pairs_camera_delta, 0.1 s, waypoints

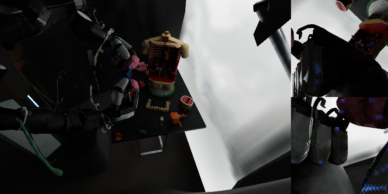R -54 -44 532, 75 -59 -30, -52 -25 -81, 41, tips 50 112 75, 54 47 80, 28 80 14, 41 79 -2, 54 79 -14. L -53 -143 562, 79 22 -57, 52 25 82, 39, tips 39 -107 75, 38 -41 77, 23 -73 15, 37 -72 0, 52 -72 -12. Camera 630, -2 -65 -76

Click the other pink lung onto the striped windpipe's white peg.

R: position x=+0 y=+0 z=+0 rotation rx=+0.2 ry=+0.2 rz=+0.3 grip=-16 thumb thumb_x=+0 thumb_y=+0 thumb_z=+0 | L: position x=+0 y=+0 z=+0 rotation rx=+0.0 ry=-0.2 rz=+0.0 grip=-16 thumb thumb_x=+0 thumb_y=+0 thumb_z=+0 index index_x=+0 index_y=+0 index_z=+0
